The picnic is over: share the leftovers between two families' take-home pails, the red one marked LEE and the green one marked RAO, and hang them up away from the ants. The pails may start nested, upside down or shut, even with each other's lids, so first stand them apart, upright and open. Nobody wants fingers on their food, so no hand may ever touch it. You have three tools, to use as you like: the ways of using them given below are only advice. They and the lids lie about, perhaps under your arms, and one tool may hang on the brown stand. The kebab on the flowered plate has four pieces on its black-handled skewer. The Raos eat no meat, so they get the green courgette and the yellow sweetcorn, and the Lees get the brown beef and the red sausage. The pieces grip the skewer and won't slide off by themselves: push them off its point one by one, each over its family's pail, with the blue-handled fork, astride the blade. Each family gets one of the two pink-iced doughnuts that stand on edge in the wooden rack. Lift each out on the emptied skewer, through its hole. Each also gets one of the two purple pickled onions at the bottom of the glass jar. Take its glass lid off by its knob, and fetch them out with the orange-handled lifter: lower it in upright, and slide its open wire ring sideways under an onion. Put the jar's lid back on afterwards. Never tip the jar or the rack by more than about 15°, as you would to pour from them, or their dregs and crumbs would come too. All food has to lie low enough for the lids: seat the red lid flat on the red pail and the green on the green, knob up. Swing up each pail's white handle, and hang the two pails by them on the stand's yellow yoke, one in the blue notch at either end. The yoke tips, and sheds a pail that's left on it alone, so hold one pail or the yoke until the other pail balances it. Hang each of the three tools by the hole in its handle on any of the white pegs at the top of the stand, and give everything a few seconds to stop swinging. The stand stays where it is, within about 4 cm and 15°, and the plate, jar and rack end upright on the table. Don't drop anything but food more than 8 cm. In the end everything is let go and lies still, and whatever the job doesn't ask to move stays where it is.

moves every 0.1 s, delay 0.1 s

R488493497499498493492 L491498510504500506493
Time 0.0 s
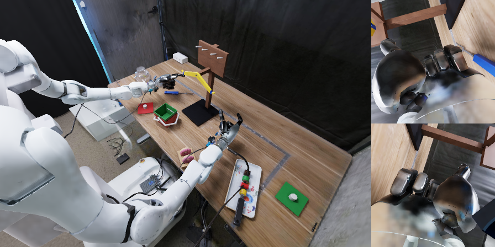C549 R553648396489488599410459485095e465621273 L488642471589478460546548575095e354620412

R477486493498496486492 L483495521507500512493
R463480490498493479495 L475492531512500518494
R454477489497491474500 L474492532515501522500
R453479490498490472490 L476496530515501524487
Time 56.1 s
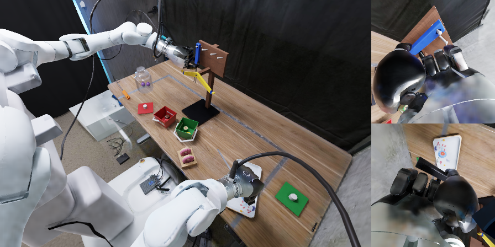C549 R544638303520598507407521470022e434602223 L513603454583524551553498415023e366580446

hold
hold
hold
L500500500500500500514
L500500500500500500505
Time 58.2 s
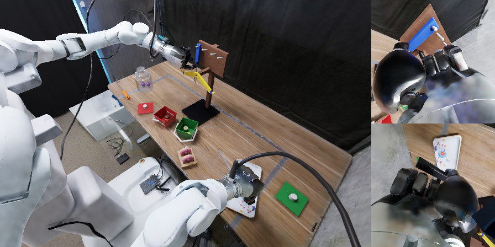C549 R544638303520598507407521470022e434602223 L508601450583524551553498415034e360579446

L454485471498498501500
L447487473495495502500
L448498498490489503509
L451509519484484505509
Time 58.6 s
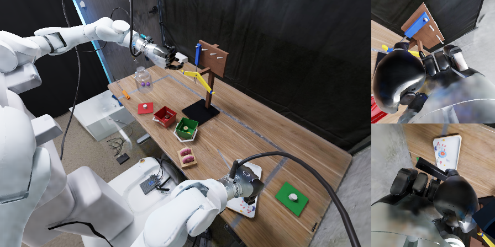C549 R544638303520598507407521470022e434602223 L489597441579530554558492419036e342572445

L454516536482480506512
L457518540481479506509e470481485
L463518538483481506510e479500486
L467514536485483505507
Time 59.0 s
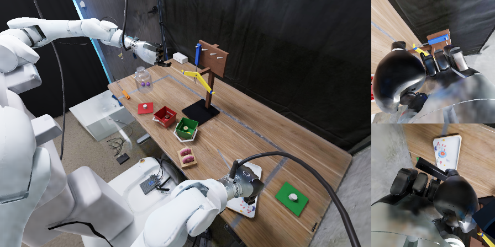C549 R544638303520598507407521470022e434602223 L470604453559553561579478442050e327562440

L468510537485483505514
L465513538484482506512e489513491
L460515543482480506512e491526491
L458516545479478505507
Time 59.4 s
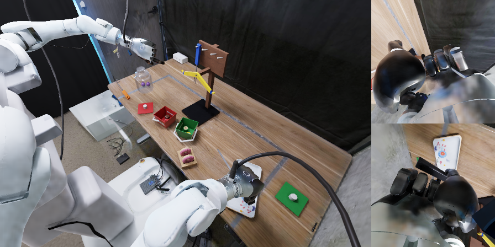C549 R544638303520598507407521470022e434602223 L454612468536575556593475474069e321566435

L456517548479477506511
L455519548479477507509
L455520547479478507508e506512502
L454521548479478507505e510513505
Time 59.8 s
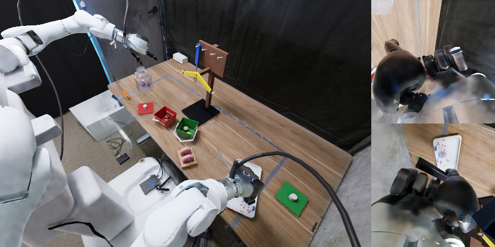C549 R544638303520598507407521470022e434602223 L439618484515591539598480508080e321569435

L461519541480479506500
L463517540482481506500
L472514529488487505500e514509507
L480511520492491504500e513517504
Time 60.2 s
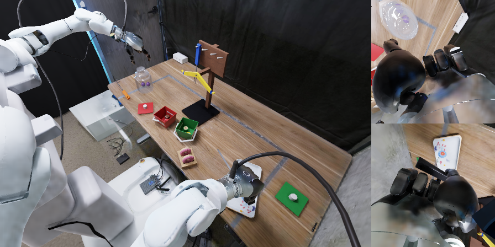C549 R544638303520598507407521470022e434602223 L424626500499599515593495537083e325571437

L492504509495495500500
L494500509497496500500
L497500504e506508501
Le504508500
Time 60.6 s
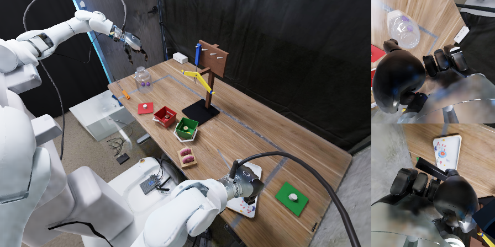C549 R544638303520598507407521470022e434602223 L419628504496600508590500544083e328575438

L501498500
L500497502
hold
hold
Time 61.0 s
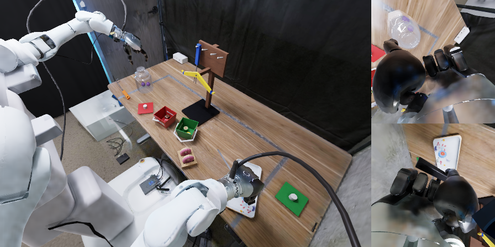C549 R544638303520598507407521470022e434602223 L420628504496600508590500545083e329576438

hold
hold
L499512501
L499521501
L500518499
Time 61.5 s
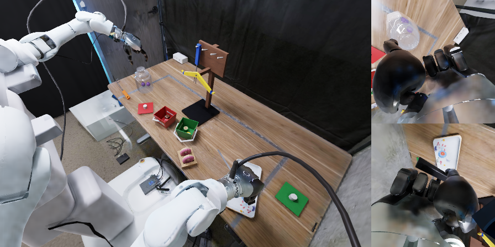C549 R544638303520598507407521470022e434602223 L419632505496600508589500545083e330578438

L501515498e505514497
L501514500e505515497
L502511500
L501508501
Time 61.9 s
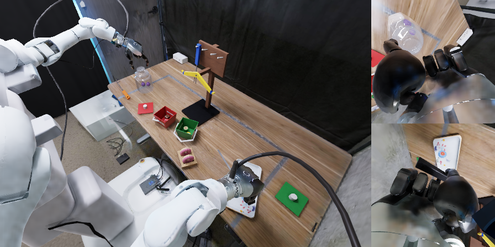C549 R544638303520598507407521470022e434602223 L419637504495600508590501544083e331582437

L501507500
L500508500
L500508500
L501508499
